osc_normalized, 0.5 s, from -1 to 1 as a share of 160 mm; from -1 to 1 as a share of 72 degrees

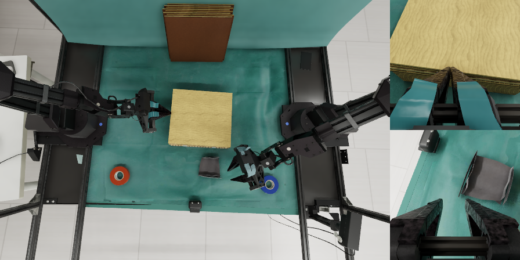R -204 -136 95, -38 62 -69, 92 28 -26, 30. L 27 104 94, 8 -86 -51, -100 -9 -1, 0. Camera -162 16 794, 17 -2 -98, 0 -100 2

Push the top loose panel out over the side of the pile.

[0.169, -0.251, 0.108, 0.278, -0.114, 0.041, -0.11, -0.009, -0.235, 0.001, 0.000, 0.000, 0.000, 1.00]
